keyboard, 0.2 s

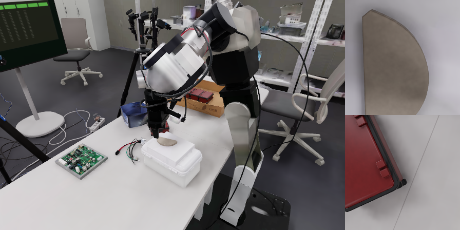R 8 600 1072, -34 93 -11, 20 19 96, 88. L -58 541 742, 6 100 -3, -32 -1 -95, 67. Camera 745, 0 53 85, 100 0 0

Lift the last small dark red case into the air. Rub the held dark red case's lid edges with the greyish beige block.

R> a22 f8 s31 i6 q14 j3 x1
